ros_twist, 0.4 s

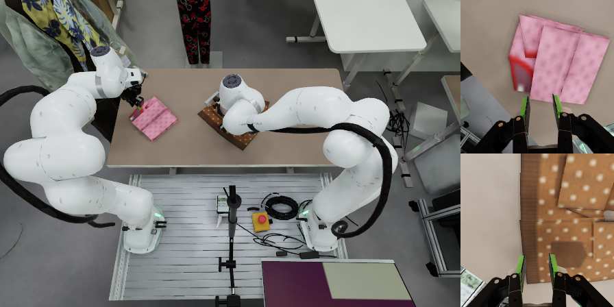R 381 6 68, 5 3 -100, 76 -66 2, 40. L 472 444 120, 6 -4 -100, -46 -89 1, 39. Camera -258 16 1129, 43 -1 -90, -1 -100 1

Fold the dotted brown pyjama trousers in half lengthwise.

right_twist: {linear: {x: -0.018, y: 0.040, z: -0.027}, angular: {x: -0.04, y: 0.07, z: 0.01}}
right_gripper: {position: 0.039}
left_twist: {linear: {x: -0.003, y: 0.046, z: -0.001}, angular: {x: 0.03, y: 0.07, z: 0.01}}
left_gripper: {position: 0.039}
